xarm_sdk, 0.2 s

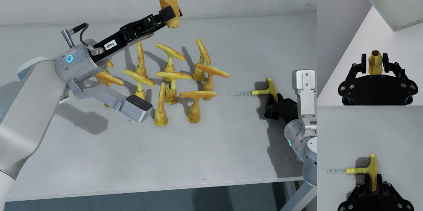R 692 -298 13, 88 8 -47, 9 -100 0, 14. L 586 -20 413, 12 -83 54, 68 -32 -66, 29. Camera 149 1 870, 52 -1 -85, -1 -100 1
right.set_servo_cartesian([691.6, -297.7, 13.4, 179.9, -61.6, 5.6])
right.set_gripper_position(171)
left.set_servo_cartesian([586.5, -19.8, 413.4, -50.5, 31.9, -148.2])
left.set_gripper_position(351)

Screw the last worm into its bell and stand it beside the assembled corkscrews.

right.set_servo_cartesian([687.3, -295.9, 39.1, 179.7, -62.1, 3.7])
right.set_gripper_position(0)
left.set_servo_cartesian([586.8, -19.8, 413.6, -50.5, 31.9, -148.1])
left.set_gripper_position(0)
